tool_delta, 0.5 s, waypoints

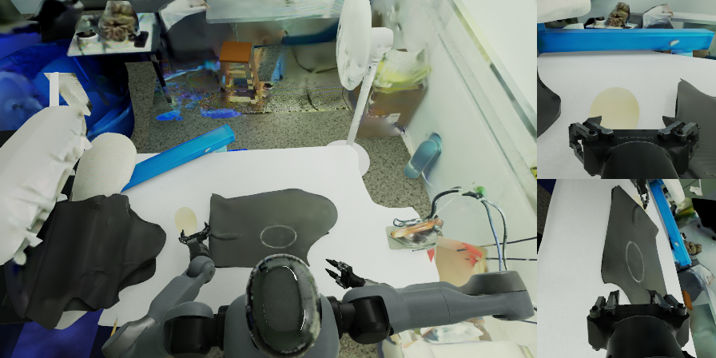R 229 1302 369, -62 51 60, -3 -78 63, 44. L -357 1382 579, -30 49 82, 93 -4 36, 101. Camera 1412, -1 86 51, 100 1 0

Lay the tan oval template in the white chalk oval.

R500500500500500500501 L496465499506499503501
